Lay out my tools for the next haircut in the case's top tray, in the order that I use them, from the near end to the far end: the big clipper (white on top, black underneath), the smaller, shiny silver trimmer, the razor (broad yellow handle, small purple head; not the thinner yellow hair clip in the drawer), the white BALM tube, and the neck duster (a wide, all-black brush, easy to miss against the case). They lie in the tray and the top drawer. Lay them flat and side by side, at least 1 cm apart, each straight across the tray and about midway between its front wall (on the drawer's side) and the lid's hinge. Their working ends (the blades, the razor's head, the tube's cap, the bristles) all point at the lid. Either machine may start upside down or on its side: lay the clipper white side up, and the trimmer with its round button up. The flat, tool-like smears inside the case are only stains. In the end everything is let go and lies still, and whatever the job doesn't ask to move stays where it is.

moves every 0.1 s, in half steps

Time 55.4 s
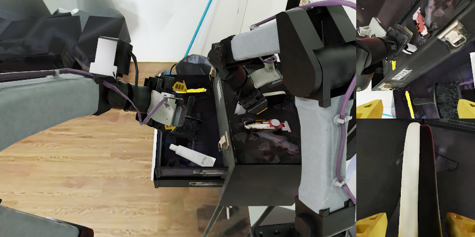C552 R559638379562577514523498403050 L501609346582549528479572434065

R503504495496500501481
R501504496498500500481
R500502498498500500481
R500502498498500500481
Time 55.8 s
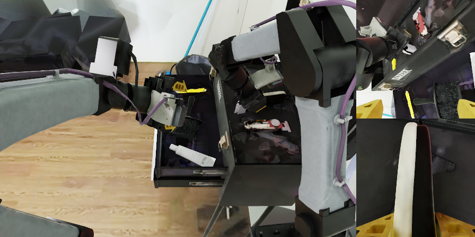C552 R559638378562577513524497403029 L501609346582549528479572434065

R498500500500500500481
R498500498500500500490
R498500498500500500490
R498486500500500500490
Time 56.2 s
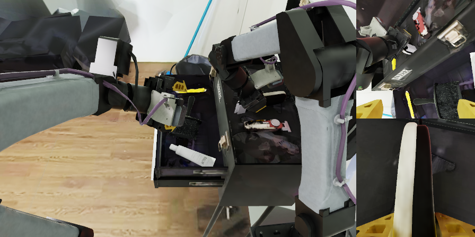C552 R559638378562577513524497403029 L501609346582549528479572434065

R498472500
R498444500
R498418500
R498420502
R501428504
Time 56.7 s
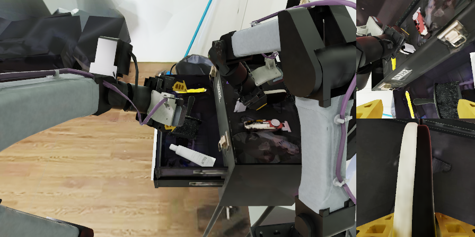C552 R559636378562578510523494403029 L501609346582549528479572434065

R502438502
R503440503506500501490
R501442506508500500490
R500440508510500500490
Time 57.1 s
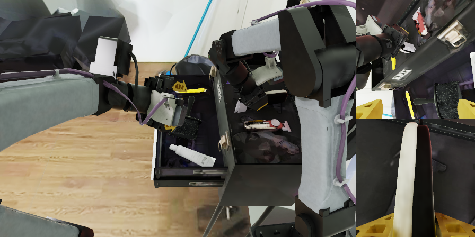C552 R559635377562578509523492403029 L501609346582549528479572434065

R500444510510500500490
R502454508510500500490
R501474506506500499490
R504494501
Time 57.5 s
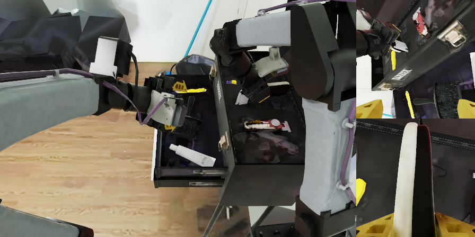C552 R559628378561579512524497403029 L501609346582549528479572434065

R504504501
R502504502
R502504502
R502504502
R502506502
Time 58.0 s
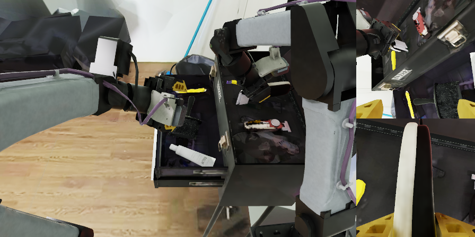C552 R559628378561578512524497403029 L501609346582549528479572434065

R500506502
R500506502
R500506502
R500506502
R493502495499490504490
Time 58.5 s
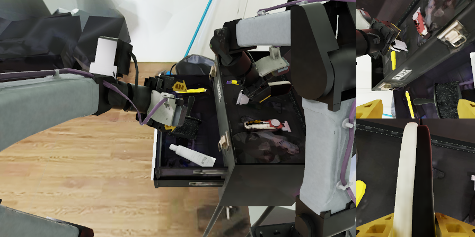C552 R559627378562578512524497403029 L501609346582549528479572434065

R486498491499478506490
R478492484499464513490
R469480482500454518490
R457466491504448526490
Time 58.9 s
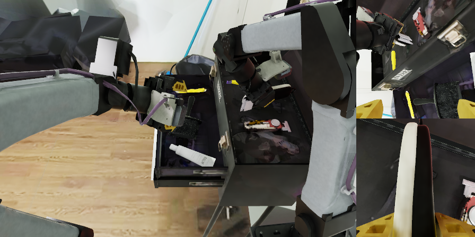C552 R560628374560579515534491406029 L501609346582549528479572434065

R448466495506444527490
R441476494504440530490
R439482493502438530490
R437484493501436531490
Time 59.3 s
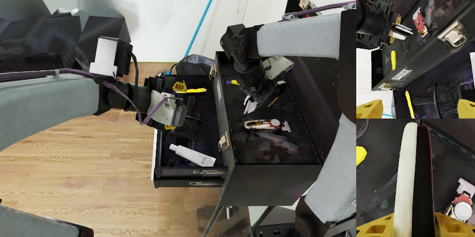C552 R557623369546584527559493419029 L501609346582549528479572434065

R436480498503436532490
R434478498505436532490
R434476498505436534490
R434476498505436534490
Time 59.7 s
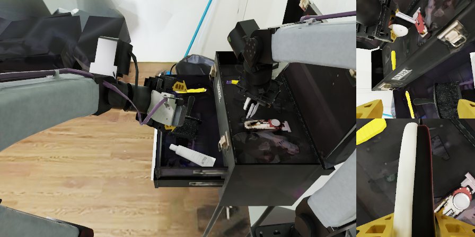C552 R552620366530589533578496438029 L501609346582549528479572434065

R434474498506436536490
R436472498508436535490
R436472498508436537490
R432470496508436537490
